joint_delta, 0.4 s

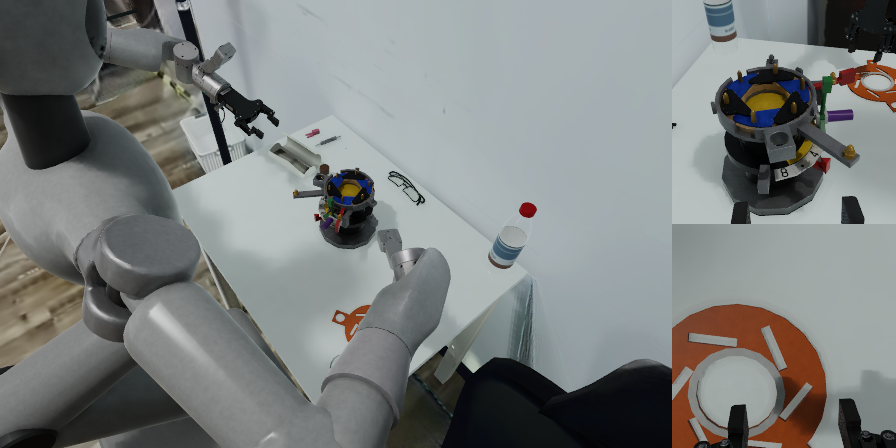R joints 59 77 -81 -104 31 42 45, 368 -323 66, 13 21 -97, 88 -47 2, 50. L joints -93 79 119 -101 -71 -15 -46, 397 172 246, 27 -91 -31, -96 -29 -1, 50. Camera 21 -565 878, 39 49 -78, 78 -63 0

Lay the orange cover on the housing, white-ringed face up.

R521471485531449513555501 L500500500500500500500501
